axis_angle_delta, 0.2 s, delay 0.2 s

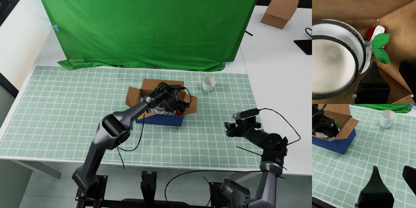R 255 -299 201, 66 26 -71, 35 -94 -2, 47. L 362 -75 97, 13 -33 -94, -15 -94 31, 45. Camera -121 29 938, 52 1 -85, 6 -100 3

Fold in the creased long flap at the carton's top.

right position: -0.1 8.4 -1.0; rotation: 0.20 -0.02 0.98 12.5; gripper: 3.0
left position: -0.2 0.4 3.4; rotation: -0.68 -0.74 0.01 0.4; gripper: 4.4
